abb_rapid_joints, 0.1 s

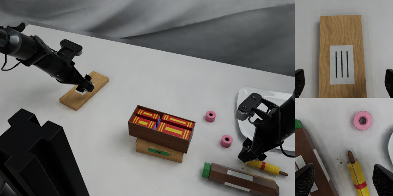R joints 4 102 -59 18 50 -71, 314 -219 82, 5 24 -97, 90 -43 -7, 71. L joints 17 107 -54 -40 19 61, 406 325 66, 49 -12 -86, -26 -97 -1, 97. Camera -100 -86 616, 66 23 -72, 32 -95 0
T_ROB_R: MoveAbsJ [4.3,102.3,-58.6,18.1,49.6,-70.6], vmax, fine, tool0;
T_ROB_R: g_MoveTo 70.8;
T_ROB_L: MoveAbsJ [17.1,107.3,-53.7,-39.9,18.7,60.8], vmax, fine, tool0;
T_ROB_L: g_MoveTo 97.0;

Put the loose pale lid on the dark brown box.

T_ROB_R: MoveAbsJ [2.8,97.4,-49.8,19.3,47.7,-90.6], vmax, fine, tool0;
T_ROB_R: g_MoveTo 70.2;
T_ROB_L: MoveAbsJ [17.5,108.3,-53.4,-39.0,17.7,58.5], vmax, fine, tool0;
T_ROB_L: g_MoveTo 97.7;
